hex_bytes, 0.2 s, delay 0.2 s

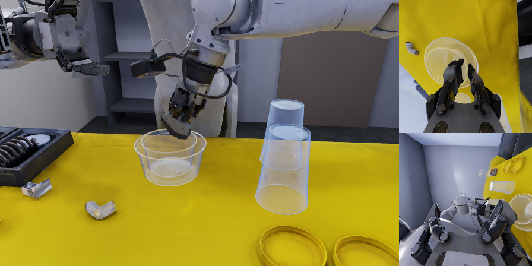R -154 43 476, 88 -10 -47, 7 99 -8, 120. L -42 240 556, -34 94 0, 44 16 88, 8. Camera 312, 0 40 92, 100 0 0

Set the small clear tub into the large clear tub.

8008008008008008000007EF80382F81A7EF800D5D
